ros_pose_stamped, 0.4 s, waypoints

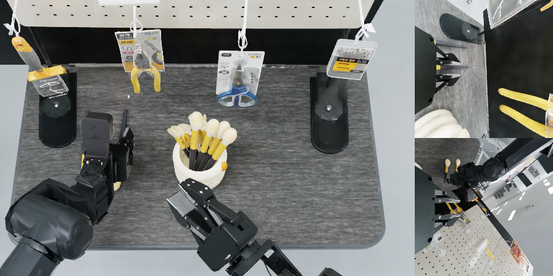R 398 40 285, 70 71 7, 37 -45 82, 30. L 585 192 64, 81 -6 -59, -6 -100 2, 24. Camera 132 -9 1143, 39 2 -92, 5 -100 0
right_pose: {position: {x: 0.3985, y: 0.0403, z: 0.2849}, orientation: {x: 0.436, y: 0.523, z: 0.730, w: 0.059}}
right_gripper: {position: 0.0300}
left_pose: {position: {x: 0.5848, y: 0.1918, z: 0.0640}, orientation: {x: 0.890, y: -0.023, z: 0.455, w: 0.021}}
left_gripper: {position: 0.0245}

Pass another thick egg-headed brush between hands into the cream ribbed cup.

right_pose: {position: {x: 0.4020, y: 0.0428, z: 0.2846}, orientation: {x: 0.437, y: 0.522, z: 0.730, w: 0.059}}
right_gripper: {position: 0.0305}
left_pose: {position: {x: 0.6053, y: 0.1973, z: 0.0312}, orientation: {x: 0.896, y: -0.013, z: 0.445, w: 0.008}}
left_gripper: {position: 0.0239}
